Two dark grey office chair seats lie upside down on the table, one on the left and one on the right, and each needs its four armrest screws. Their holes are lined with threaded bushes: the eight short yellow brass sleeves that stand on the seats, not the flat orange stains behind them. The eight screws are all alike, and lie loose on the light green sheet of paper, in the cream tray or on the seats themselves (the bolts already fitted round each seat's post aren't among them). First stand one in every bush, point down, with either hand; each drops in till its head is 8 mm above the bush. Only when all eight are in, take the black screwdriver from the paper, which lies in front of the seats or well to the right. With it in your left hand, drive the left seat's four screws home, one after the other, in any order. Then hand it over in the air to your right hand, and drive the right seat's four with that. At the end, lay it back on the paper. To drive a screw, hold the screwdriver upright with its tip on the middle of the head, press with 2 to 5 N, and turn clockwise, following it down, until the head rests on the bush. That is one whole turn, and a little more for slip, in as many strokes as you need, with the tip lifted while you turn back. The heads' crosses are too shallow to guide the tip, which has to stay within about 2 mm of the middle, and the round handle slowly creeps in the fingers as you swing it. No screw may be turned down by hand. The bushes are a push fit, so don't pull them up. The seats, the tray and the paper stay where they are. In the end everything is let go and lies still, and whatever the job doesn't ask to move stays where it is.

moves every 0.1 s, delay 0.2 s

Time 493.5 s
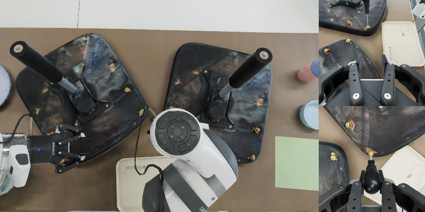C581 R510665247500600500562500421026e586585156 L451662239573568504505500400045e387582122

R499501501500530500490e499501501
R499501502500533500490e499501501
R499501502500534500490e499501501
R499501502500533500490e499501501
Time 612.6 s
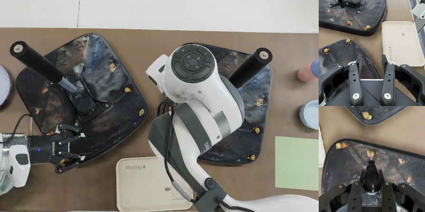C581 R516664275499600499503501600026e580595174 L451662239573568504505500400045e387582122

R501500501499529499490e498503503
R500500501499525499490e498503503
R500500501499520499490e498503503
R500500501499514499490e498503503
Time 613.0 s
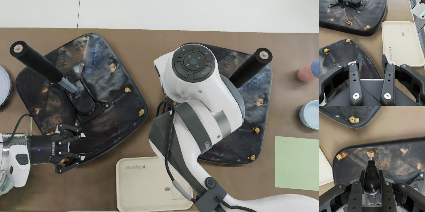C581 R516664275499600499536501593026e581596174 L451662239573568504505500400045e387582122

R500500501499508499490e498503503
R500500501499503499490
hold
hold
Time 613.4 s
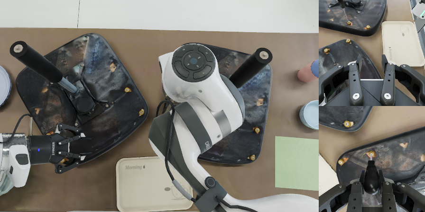C581 R516664275499600499549501587026e581596174 L451662239573568504505500400045e387582122

hold
R500500501499501499490e498502503
R500500500499505499490e498502502
R500500500499511499490e499502502
R500500500499517499490e499502502
R501500500499522499490e499502502
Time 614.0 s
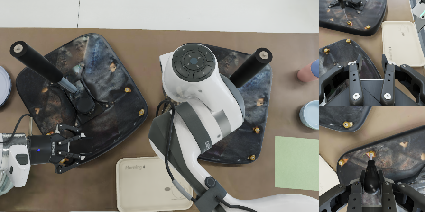C581 R516664275499600499552501585026e581596174 L451662239573568504505500400045e387582122

R501500499499527499490e499501502
R501500499499530499490e499501501
R501500499499533499490e500501501
R501500499499534499490e500500501
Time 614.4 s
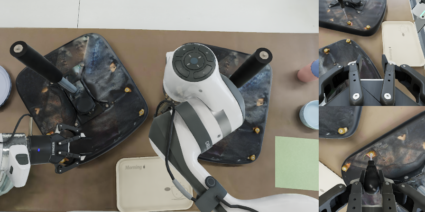C581 R516664275499600500571501571026e581596174 L451662239573568504505500400045e387582122

R501500498499535499490e500500500
R501500498499534499490e500500500
R501500498499532499490e500500500
R502500498499529499490e500499499
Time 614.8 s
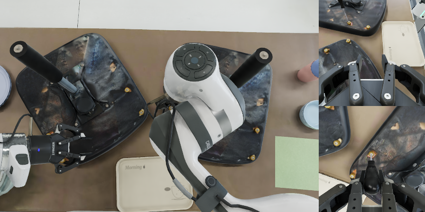C581 R517664275499600500591501541026e581596174 L451662239573568504505500400045e387582122

R502500498499525499490e501499499
R502500498499520500490e501499499
R502500498499514500490e501499499
R501500498499508500490e501499499
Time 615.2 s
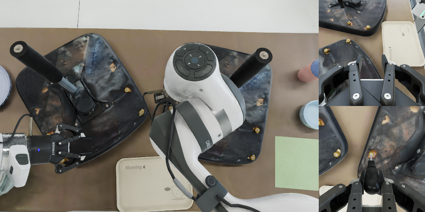C581 R517664275499600500599501511026e581596174 L451662239573568504505500400045e387582122

R501500497499503500490
R501499497
R501499497
R501499497
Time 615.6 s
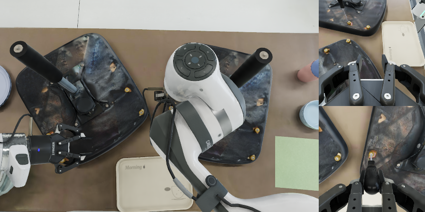C581 R517664275499600500600501502026e581596174 L451662239573568504505500400045e387582122

R501499497
R501499497
R501499497
R501499497
R501499497
R501499497500502500490e500499499
R500499497500505500490e500499499
R500499497500511500490e500499498
R500500497500517500490e500499498
R500500497500522500490e501499498
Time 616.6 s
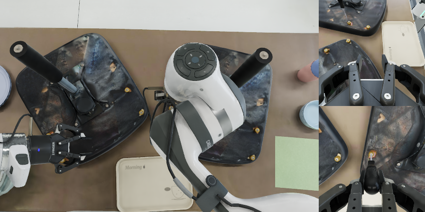C581 R517665275499600500600501499026e581596174 L451662239573568504505500400045e387582122

R500500496500527500490e501498498
R499500496500530500490e501498498
R499500496500533500490e501498497
R499500496500534500490e501498497
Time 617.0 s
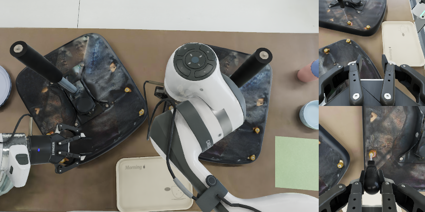C581 R517665275499600500597501475026e581596174 L451662239573568504505500400045e387582122

R499499495500535500490e501498497
R498499495500534500490e501498497
R498499495500532500490e501497497
R498499495500529500490e501497496
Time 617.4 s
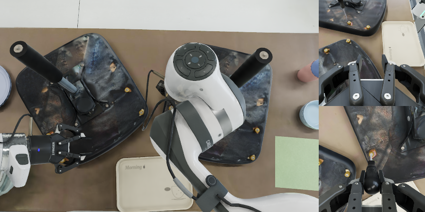C581 R517665275500600499582500442026e581596174 L451662239573568504505500400045e387582122

R498499495500525500490e501497496
R498499495500520500490e501497496
R498499495500514500490e501497496
R498499495500507500490e501497496
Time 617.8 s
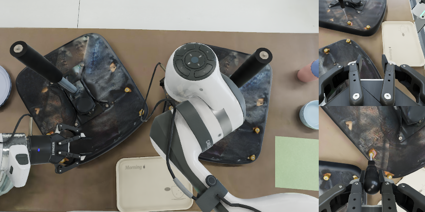C581 R517665275500600499560499420026e581596174 L451662239573568504505500400045e387582122

R498499495500503500490
R498499495
R498499495
R498499495
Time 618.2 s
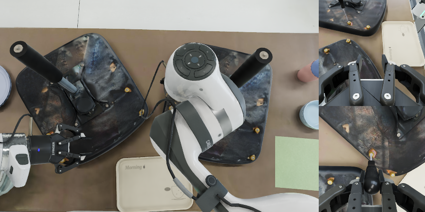C581 R517665275500600499553499415026e581596174 L451662239573568504505500400045e387582122

R498499495
R498499495
R498499495
R498499495
R498499495500501500490e501497496
R497499495500505500490e501497496
R497499495500510500490e501497496
R497499495500516500490e501497496
R497499495500522500490e501497496
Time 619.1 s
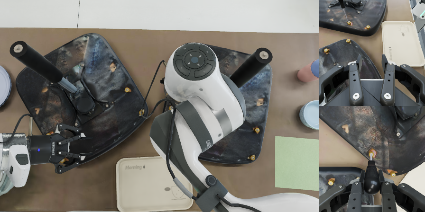C581 R517665275500600499550499413026e581596174 L451662239573568504505500400045e387582122

R497499495500527500490e501497496
R496499496501530500490e500497496
R496499496501533500490e500497496
R496499496501534500490e500497496
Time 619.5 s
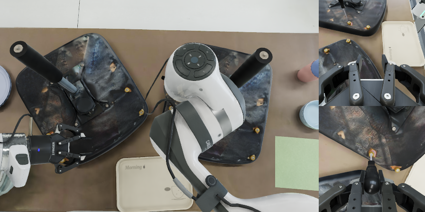C581 R517665275500600499528499404026e581596174 L451662239573568504505500400045e387582122

R496499496501535500490e500498496
R496499496501534500490e500498496
R496499496501532500490e500498496
R496499496501529500490e500498496
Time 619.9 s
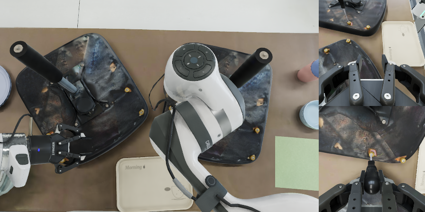C581 R517665275500600499492499400026e581596174 L451662239573568504505500400045e387582122

R496499496501525500490e500498496
R496499496501520500490e500498497
R497499497501513500490e500498497
R497499497501507500490e500498497
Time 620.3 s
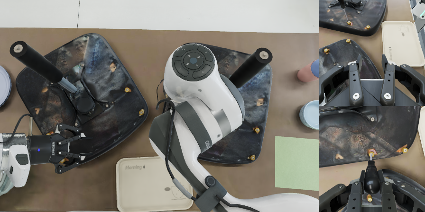C581 R516665275501600499462499407026e581596174 L451662239573568504505500400045e387582122

R497499497501503500490
R497499497
R497499497
R497499497
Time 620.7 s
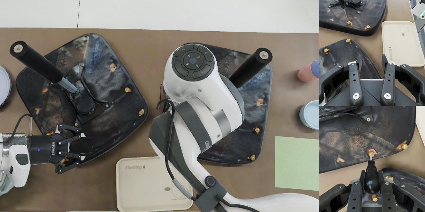C581 R516665275501600499454499411026e581596174 L451662239573568504505500400045e387582122

R497499497
R497499497
R498499497
R498499497
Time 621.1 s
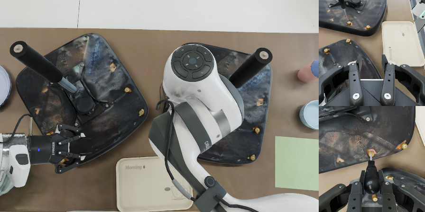C581 R516665274501600499454499411026e581596174 L451662239573568504505500400045e387582122

R498499498
R499499498
hold
hold
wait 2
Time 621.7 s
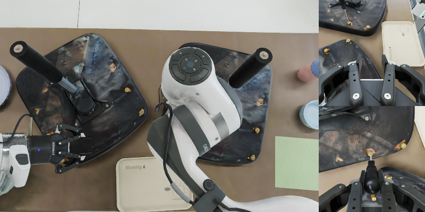C581 R515665273501600499454500411026e581595173 L451662239573568504505500400045e387582122

R501499501
R501499501
R501490501
R501480501
R501480501
R501481501
R501486502
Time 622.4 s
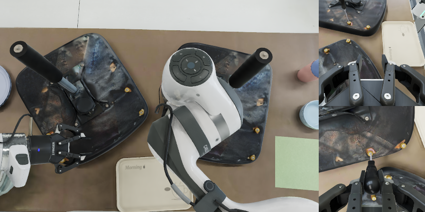C581 R515664273500600500454500411026e581595173 L451662239573568504505500400045e387582122

R500491502
R500493503499479500490
R500495503500457500490
R500495503500440500490
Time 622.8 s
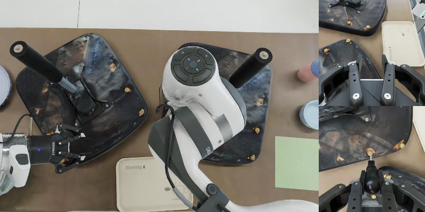C581 R515662273501600500456500410026e581594173 L451662239573568504505500400045e387582122

R501496504500432500490
R501496505499429501490
R502497505499428501490
R502498505499428501490
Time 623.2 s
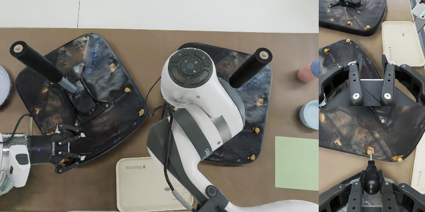C581 R515662272501600500511500401026e581594173 L451662239573568504505500400045e387582122

R501498506499428500490
R501499505499428500490
R500500505499428500490
R500502507499450501490
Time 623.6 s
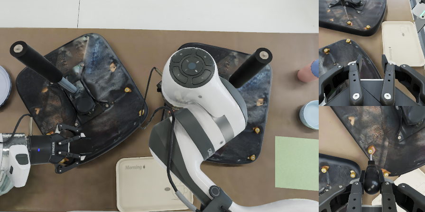C581 R516661272501600501576500435026e583594173 L451662239573568504505500400045e387582122

R501504509499471501490
R502505510499487501490
R502505510499493501490
R501505510499496502490
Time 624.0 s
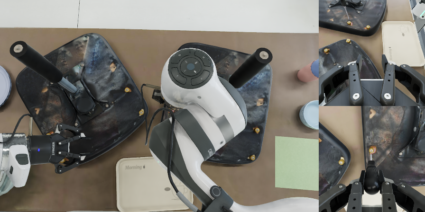C581 R516662272501600500597499477026e584594174 L451662239573568504505500400045e387582122

R501504511499497502490
R501503511500497502490
R500503510500497502490
R499502510500497502490
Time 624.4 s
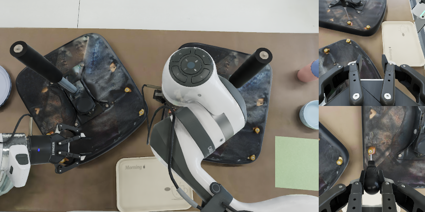C581 R517663273501600500598499480026e584595175 L451662239573568504505500400045e387582122

R498502509500498502490
R498502509500498502490
R498502509500498502490
R498502509
R498501508
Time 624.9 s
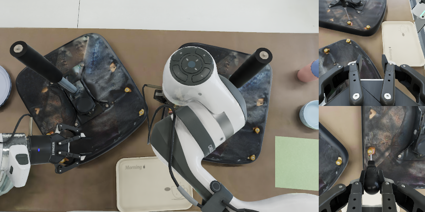C581 R517664273501600499598499481026e584595175 L451662239573568504505500400045e387582122

R498500506
R498499504
R498499502
hold
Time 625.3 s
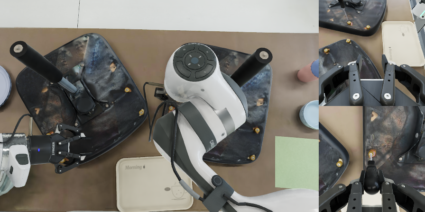C581 R517664275499600499598500482026e584596176 L451662239573568504505500400045e387582122

hold
R501501498
R501501498
R501502498
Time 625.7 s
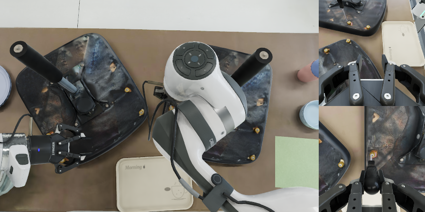C581 R516664276499600500598501482026e584596177 L451662239573568504505500400045e387582122

R501502498
R501502498
R501502498
R501502498
R501502498
R501502498
R501502498
R501502498
R501502498
R501502499
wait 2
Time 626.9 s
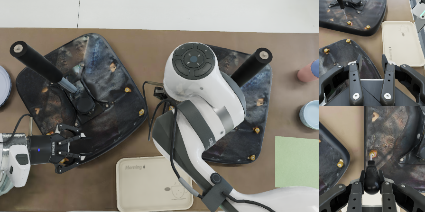C581 R516665276499600499598501482026e584596177 L451662239573568504505500400045e387582122

hold
hold
hold
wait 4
R501498499
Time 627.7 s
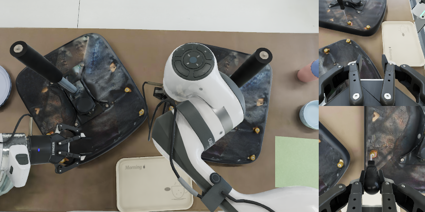C581 R516666276499600499598501482026e584596177 L451662239573568504505500400045e387582122

R501498499
R501498499
R501498499
R501498500
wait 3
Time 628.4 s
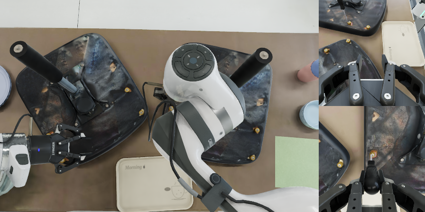C581 R516666275499600499598501482026e584596177 L451662239573568504505500400045e387582122

hold
hold
hold
hold
R500501499
hold
hold
hold
R500501499
hold
hold
hold
hold
hold
hold
hold
hold
R500501500
hold
hold
hold
R500501500
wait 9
R500494500
R500487500
R500487500
R500486500
R500488501
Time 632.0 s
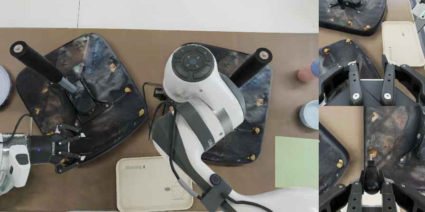C581 R516665275499600500598500482026e584596176 L451662239573568504505500400045e387582122

R499489501
R499491502500480500490
R499492502500460501490
R498493502500443501490
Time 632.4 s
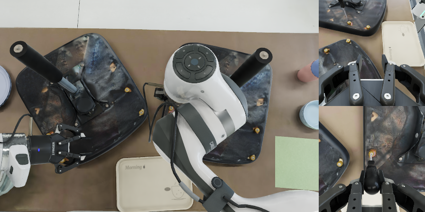C581 R517664275500600500599500483026e584595176 L451662239573568504505500400045e387582122

R499493503500436501490
R499494503500434500490
R499496503500433500490
R498498503499452500490
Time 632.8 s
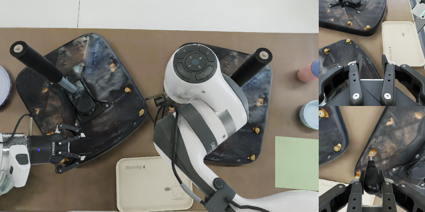C581 R517663275499600500593501536026e585595176 L451662239573568504505500400045e387582122

R498500503499472500490
R498501504499487500490
R497501505499493500490
R497501505499495501490
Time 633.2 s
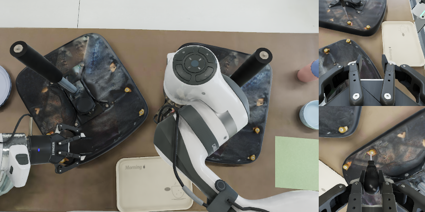C581 R517663274500600500568500573026e586595176 L451662239573568504505500400045e387582122

R497501506499496501490
R497501506499497501490
R496500507
R496500507
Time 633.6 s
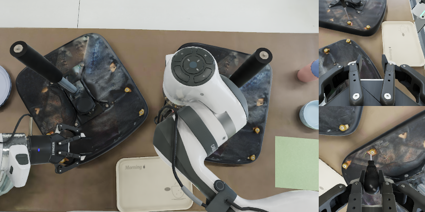C581 R517664274500600499566500575026e586595176 L451662239573568504505500400045e387582122

R496499507
R496499507
R496499507
R497498507
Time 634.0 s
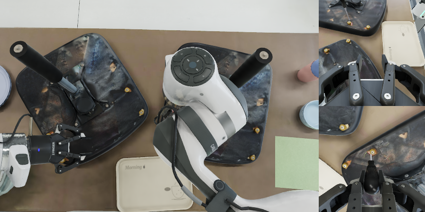C581 R517664274500600499566500575026e586595176 L451662239573568504505500400045e387582122

R497498506
R498498503
R499498501
hold
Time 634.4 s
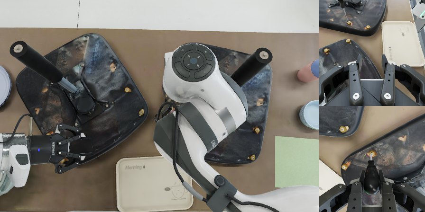C581 R516664275499600499565501576026e586596178 L451662239573568504505500400045e387582122

hold
hold
hold
hold
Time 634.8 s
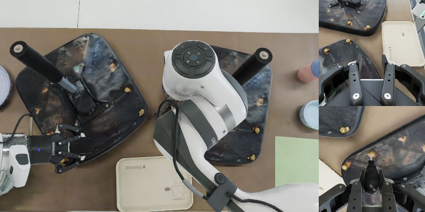C581 R516664276499600499565502576026e586597179 L451662239573568504505500400045e387582122

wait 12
R501501500
R501501501
hold
R500502501
hold
R500502500
R500502500
R500502501
R499502501
R499502501
R499502501
R499502501
R499501501
R498501502
R498501502
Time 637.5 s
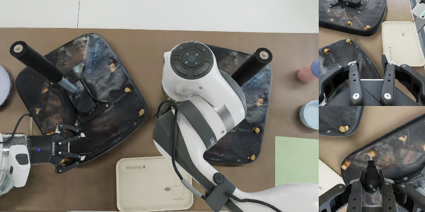C581 R516664275500600498565501576026e586597179 L451662239573568504505500400045e387582122

R499501501
R499502501
hold
hold
R500501500
